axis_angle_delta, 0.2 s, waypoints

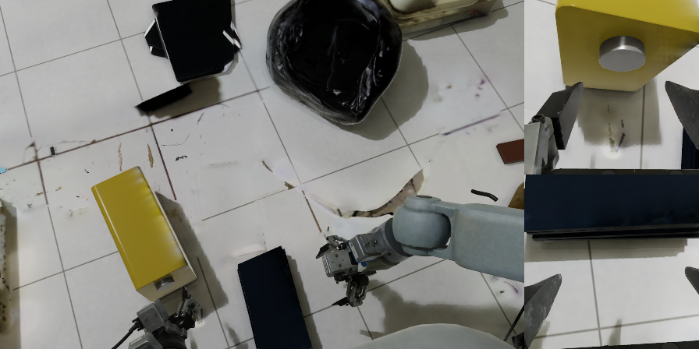R 285 -174 113, 2 48 -88, 100 -2 1, 101. L 348 140 125, 72 -7 -69, 18 -94 28, 68. Camera 102 23 1195, 39 -12 -91, -31 -95 0

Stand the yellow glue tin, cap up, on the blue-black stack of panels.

right gripper: 10.1
left position: 1.7 0.2 -0.6; rotation: 0.09 -0.73 -0.67 0.2; gripper: 6.8
